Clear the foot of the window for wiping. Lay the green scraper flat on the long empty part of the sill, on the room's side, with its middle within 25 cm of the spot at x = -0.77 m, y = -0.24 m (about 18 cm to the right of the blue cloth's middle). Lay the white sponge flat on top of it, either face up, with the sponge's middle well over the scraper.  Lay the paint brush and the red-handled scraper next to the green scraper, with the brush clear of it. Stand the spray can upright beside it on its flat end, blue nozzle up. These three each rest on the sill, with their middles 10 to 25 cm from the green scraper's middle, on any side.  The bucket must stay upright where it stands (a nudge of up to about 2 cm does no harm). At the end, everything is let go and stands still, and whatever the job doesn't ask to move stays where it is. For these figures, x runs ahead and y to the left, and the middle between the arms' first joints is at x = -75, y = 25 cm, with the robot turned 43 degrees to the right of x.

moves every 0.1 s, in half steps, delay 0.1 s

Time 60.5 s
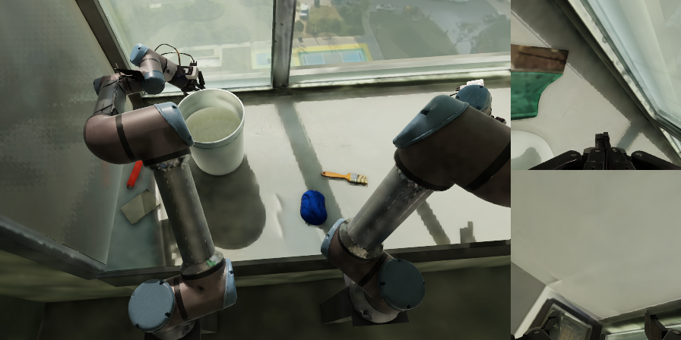C561 R684713413560572534431525568087 L446750475565576507550451571001

L522672419450524494500
L519640429458520494500
L515596448472514495500
L510558467482508498500
L507532481490506500500
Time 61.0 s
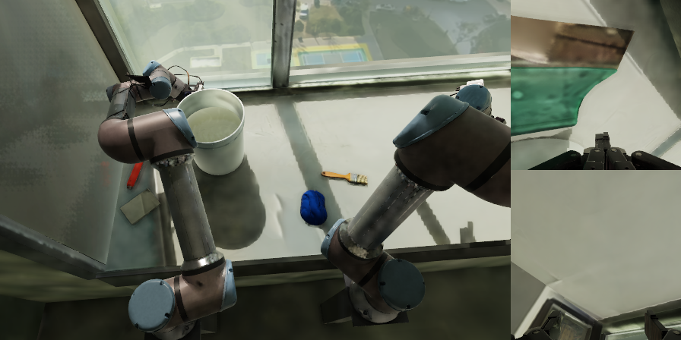C561 R684713413560572534431525568087 L448769465566573486556464575001

L504518491
L503510495
L503508497
L502506499
L500504498
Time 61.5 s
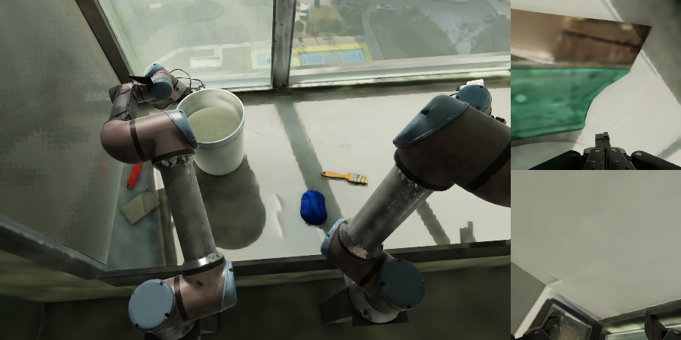C561 R684713413560572534431525568087 L448772464566573482558467575001

hold
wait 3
L500508502500500502500
L497518503497500505500
L497526503497502505500
L499534504
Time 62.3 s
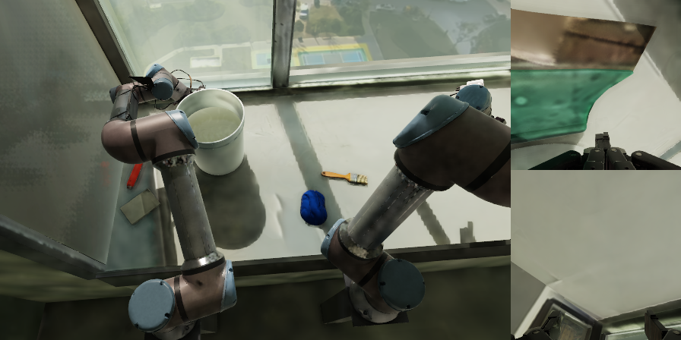C561 R684713413560572534431525568087 L448774464565573481558468575001

L500532502
L500528502
L497520497
L491512494
L486506490499500504500
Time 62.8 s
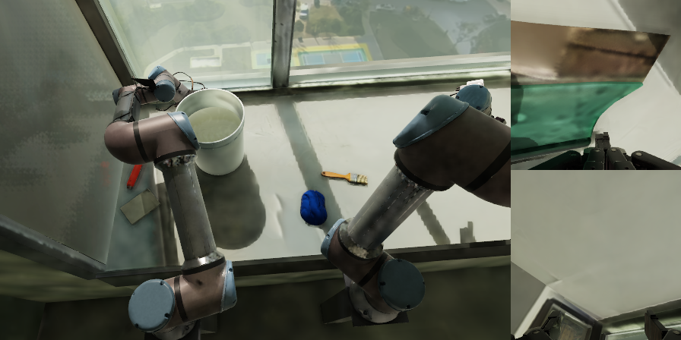C561 R684713413560572534431525568087 L448778464564574480559469574001

L480504489
L470500487498502510500
L464496487497502514500
L460496486496502517500
L456496485495504519500
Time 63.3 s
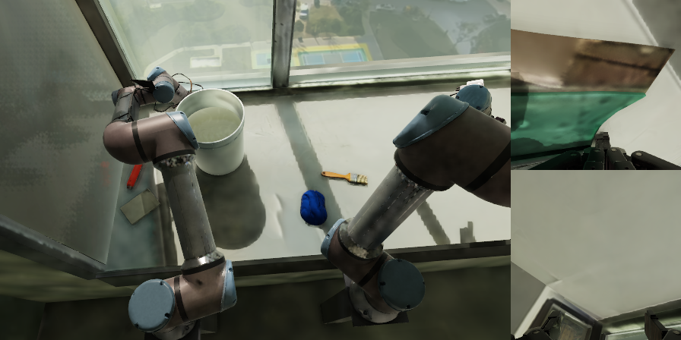C561 R684713413560572534431525568087 L445779462561576478561473574001

L454496485495504521500
L454498485495504521500
L452498484495504521500
L452500484495504521500
L452500484495504521500
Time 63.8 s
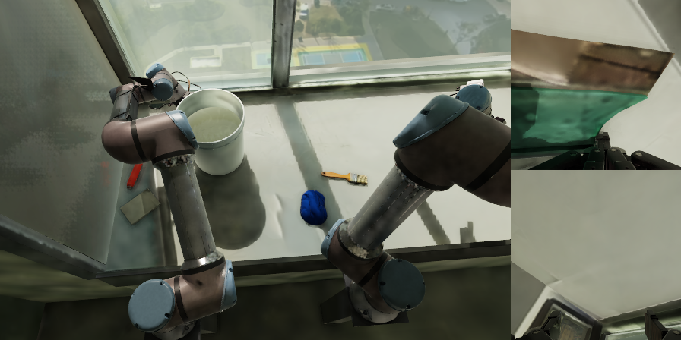C561 R684713413560572534431525568087 L439779460552582475565481574000

L453502482495504521500
L500500500500500500500
L500500500500500500500
L515500506
L517500506
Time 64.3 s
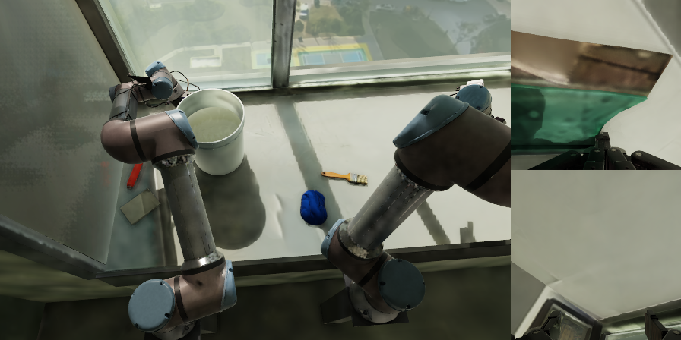C561 R684713413560572534431525568087 L436779459549583474566484573001

L513500505
L509500504
L506500501
L502500500
hold
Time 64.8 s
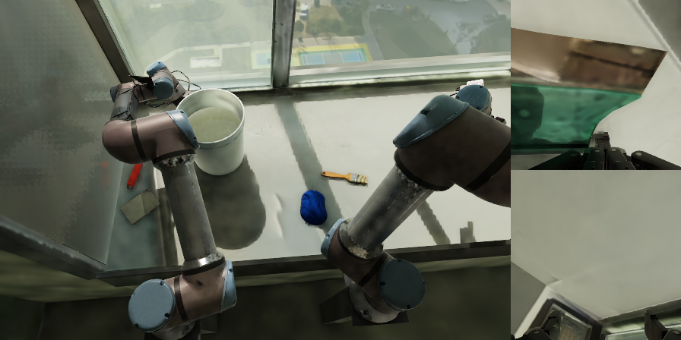C561 R684713413560572534431525568087 L438779459549583474566484573001

hold
L500488500
L500476500
L489474502508514500500
L479472503516526500500
L466474504523540499500
L458482504527548500500
L450486502529552501500
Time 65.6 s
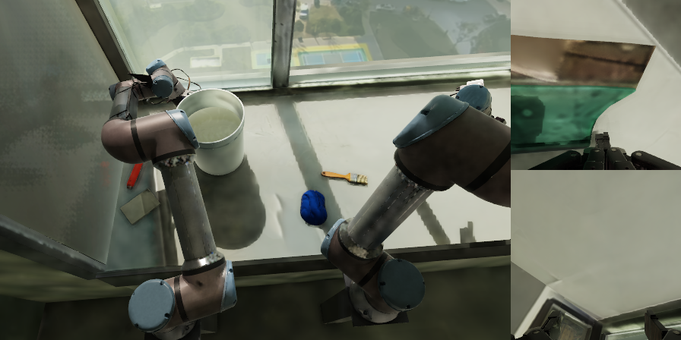C561 R684713413560572534431525568087 L436776459547584473574479564001

L448488502529554501500
L446490501526556502500
L446490501526556502500
L447492499524556504500
L446490501524556504500
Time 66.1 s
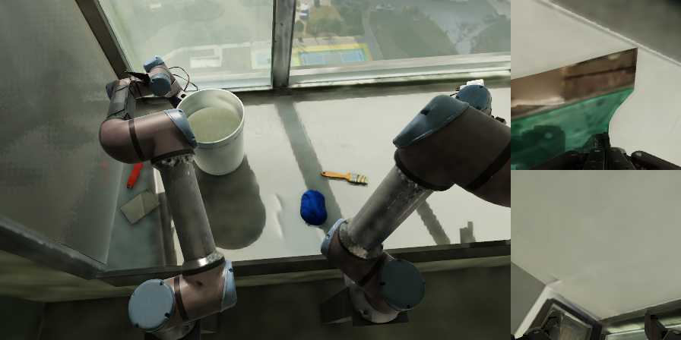C561 R684713413560572534431525568087 L429776459540588473587473541001

L445490499523556506500
L445492497523556506500
L446494495523558506500
L446494495523558506500
L446494493523558506500
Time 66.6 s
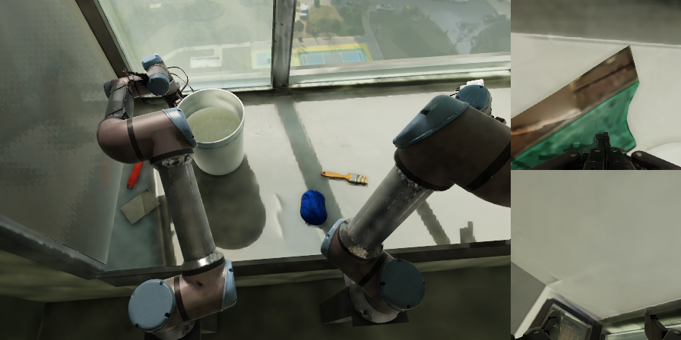C561 R684713413560572534431525568087 L421776458529592474596472507001

L448496494523558508500
L449496492523558508514
L449496492525558508508
L449496490525558508519
L451496488525558506519
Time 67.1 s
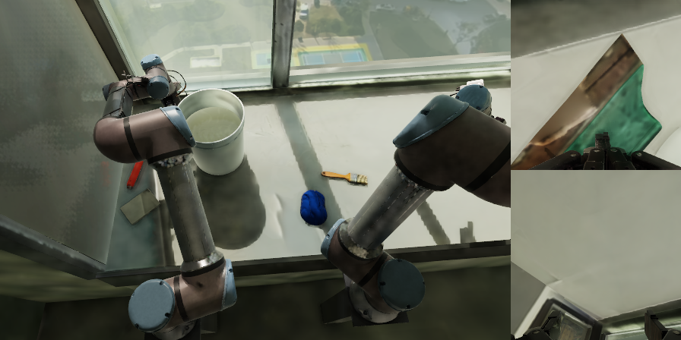C561 R684713413560572534431525568087 L414776457519595477594476478006

L454498487527558507520
L456498485527558507520
L461500482530558505527
L465500481532556504523
L475502477533554500531
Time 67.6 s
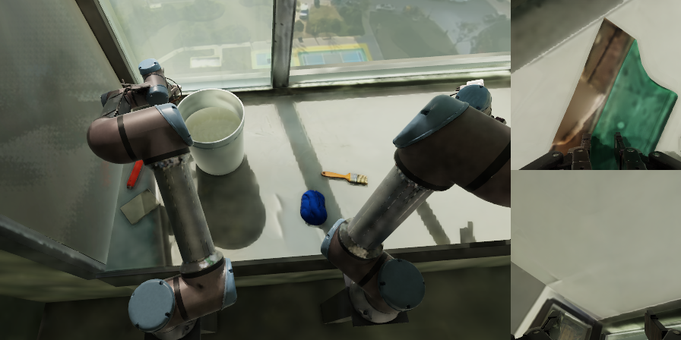C561 R684713413560572534431525568087 L407777455511599488582484445030

L481502475535550498528
L489502479530540497518
L496500481526530496529
L502500482522522495519
L508500483520518495514
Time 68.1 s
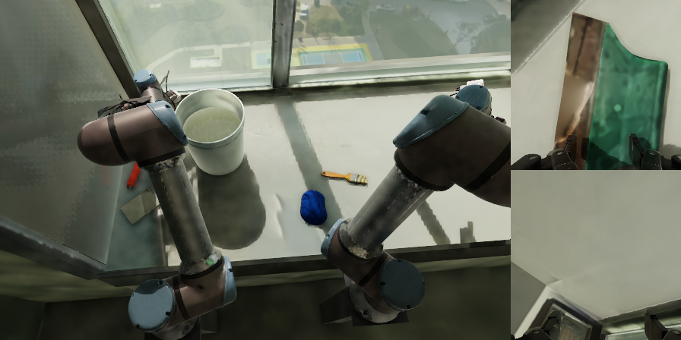C561 R684713413560572534431525568087 L406778452511599501568493427058

L510500484518516492514
L507498489514512495505
L509498490512508495509
L508498492512506495509
L510498492510504494509
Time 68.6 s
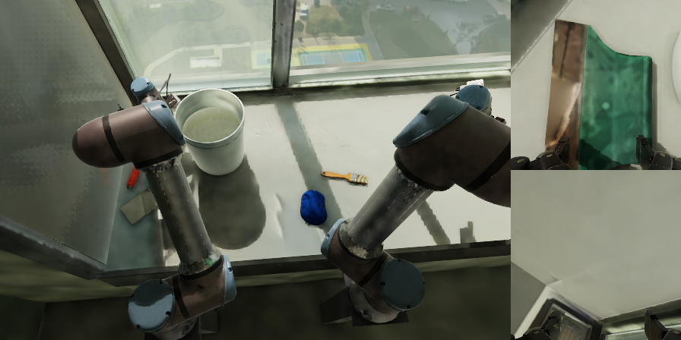C561 R684713413560572534431525568087 L407778450514599507562497422072

L510496494510502494509
L508496494507502496500
L507496496507502496500
L507496496507502496500
L505496497507502498500
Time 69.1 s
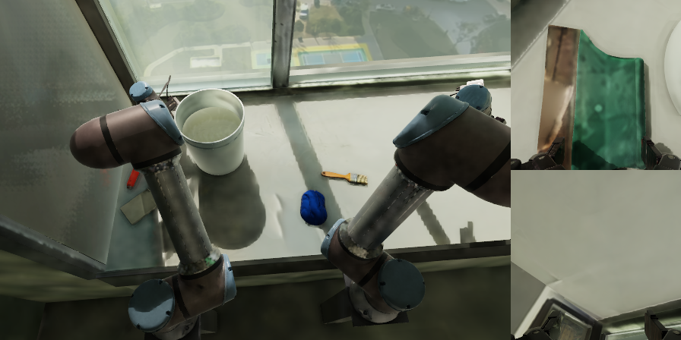C561 R684713413560572534431525568087 L409779449517598511561498421081

L505496497505502497507
L503496497505502497507
L503496497505500497507
L505496497505500497507
L505496497
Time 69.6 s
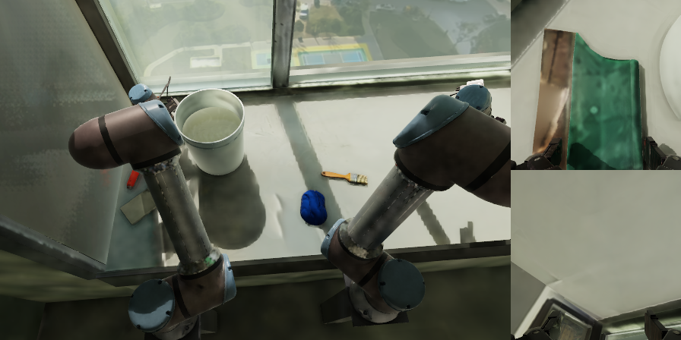C561 R684713413560572534431525568087 L410779448519597513561498421088

L505496497
L505496497505500497500
L505496497
L505496497
L505496497505502497500
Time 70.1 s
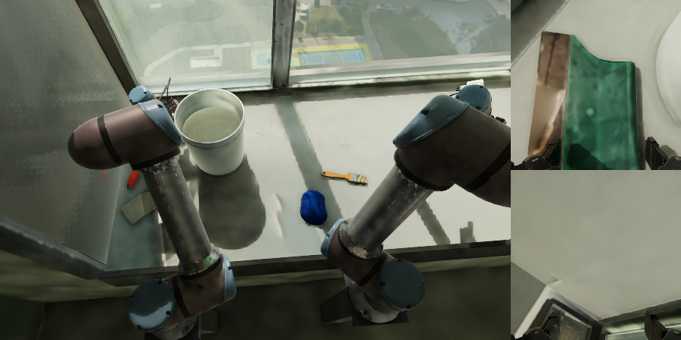C561 R684713413560572534431525568087 L411779447521597514561499421088

L502494499
L500494500
L498494500
L498494501
L498494501
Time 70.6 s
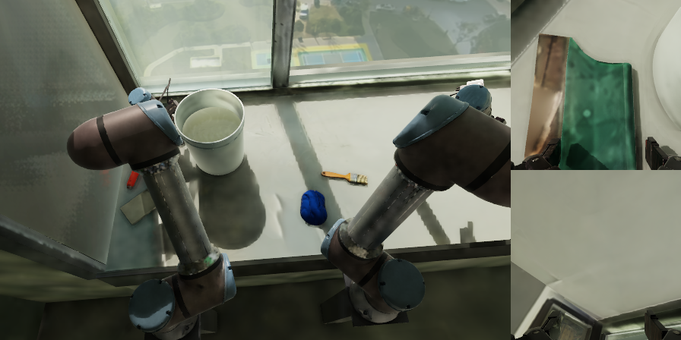C561 R684713413560572534431525568087 L412779447522596516560499420088

L498494501
L498496501
hold
hold
hold
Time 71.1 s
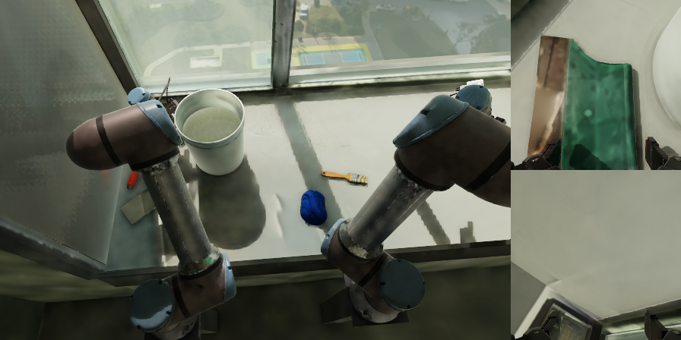C561 R684713413560572534431525568087 L411779447522596516560500420088

hold
L509504506
L518508512500498500500
L518514512
L516524512
L508524510
L502522509
L501520506
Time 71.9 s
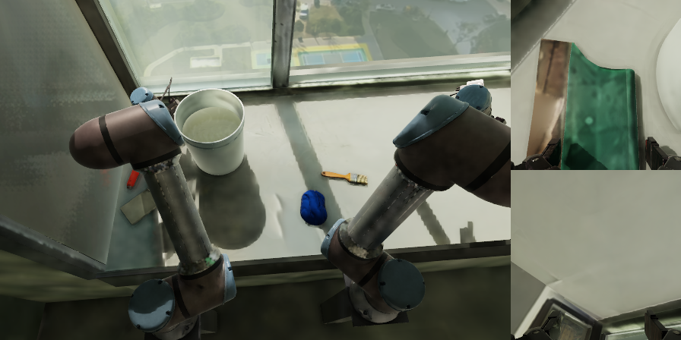C561 R684713413560572534431525568087 L413780449522596517561500421088

L501518502
L502514500
L502512500
L502510500
L502508500
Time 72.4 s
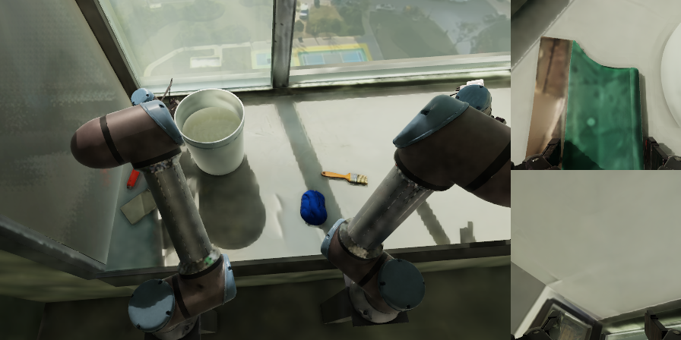C561 R684713413560572534431525568087 L413782449522596517561500421088

L502506500500500500486
L502504499500500500486
L500502498500500500486
hold
L500500498500500500492
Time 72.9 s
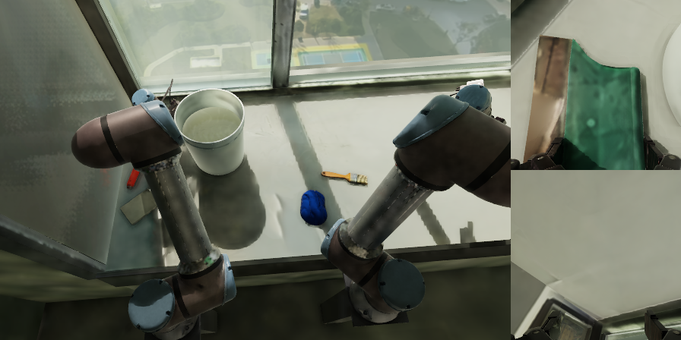C561 R684713413560572534431525568087 L413783450522596517561500421083

L500500498500500500492
L500500498500500500492
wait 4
L499492498
L497484497
L487480493501498504490
L480478491502496509490
L477478492504496509490
L473480493505496512490
L473480493505496512490
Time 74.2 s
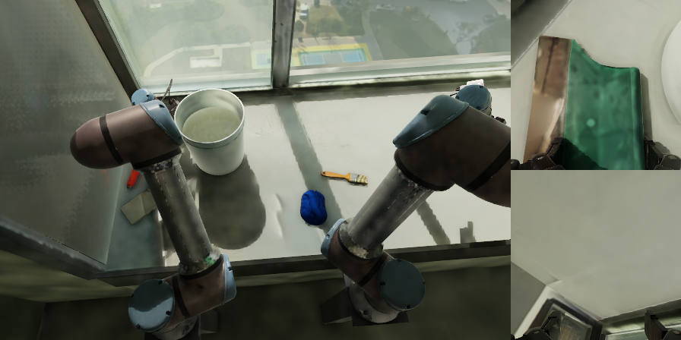C561 R684713413560572534431525568087 L412781448519597517562502421083

L471482493505498512490
L477484494504498509490
L477484494506500510490
L479484495506500510490
L479484495506502510490
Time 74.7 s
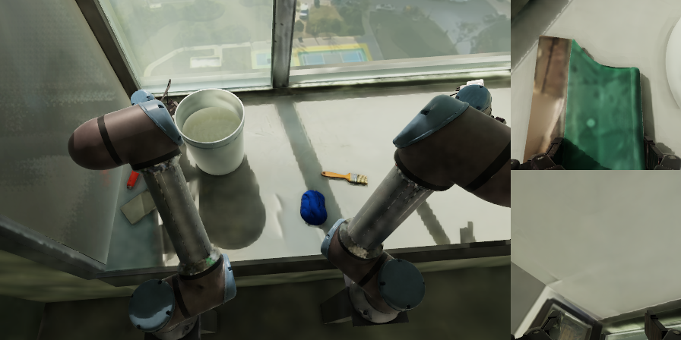C561 R684713413560572534431525568087 L408780447514597520562507422083

L479484495506502510490
L481484495504502509490
L483486496504502509490
L484486498504504507490
L484486498504504507490
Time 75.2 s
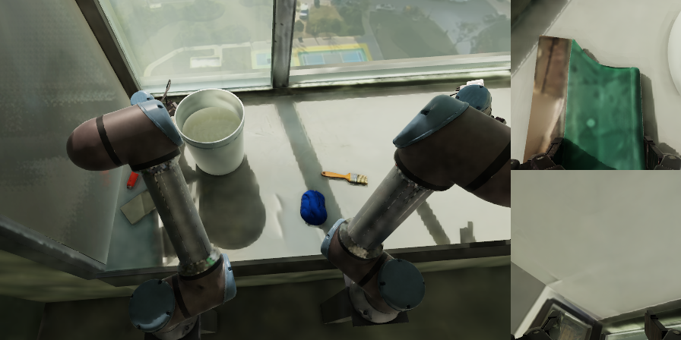C561 R684713413560572534431525568087 L406778446509597522561512422083

L486486499504506507490
L486486499504506507490
L488486499505506505490
L488488499505504505490
L488488499505504505490
